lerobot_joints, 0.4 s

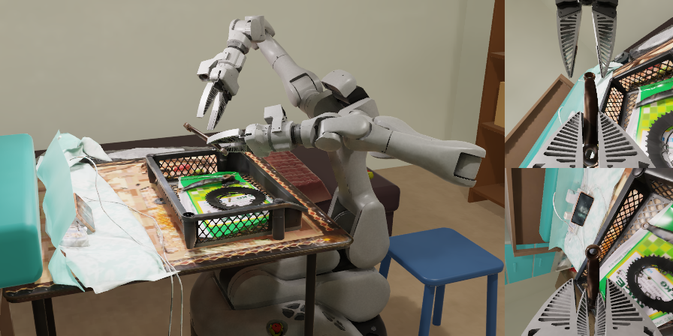R joints 88 -57 -111 -135 -126 32 -44, 437 27 265, 53 51 -68, -56 -39 -73, 55. L joints 153 70 -102 -153 -55 17 -16, 437 105 215, 73 -65 -22, -56 -39 -73, 24. Camera 879 1625 720, -32 -88 -34, -94 34 0
{"right_j1.pos": 88.3, "right_j2.pos": -57.3, "right_j3.pos": -111.2, "right_j4.pos": -135.1, "right_j5.pos": -126.0, "right_j6.pos": 32.5, "right_j7.pos": -44.4, "right_grip.pos": 46, "left_j1.pos": 152.7, "left_j2.pos": 69.8, "left_j3.pos": -101.5, "left_j4.pos": -152.7, "left_j5.pos": -54.9, "left_j6.pos": 17.1, "left_j7.pos": -16.0, "left_grip.pos": 20}

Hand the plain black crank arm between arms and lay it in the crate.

{"right_j1.pos": 88.6, "right_j2.pos": -57.4, "right_j3.pos": -111.1, "right_j4.pos": -135.1, "right_j5.pos": -125.9, "right_j6.pos": 32.6, "right_j7.pos": -44.6, "right_grip.pos": 47, "left_j1.pos": 152.6, "left_j2.pos": 68.9, "left_j3.pos": -101.8, "left_j4.pos": -154.0, "left_j5.pos": -56.8, "left_j6.pos": 18.6, "left_j7.pos": -14.6, "left_grip.pos": 12}
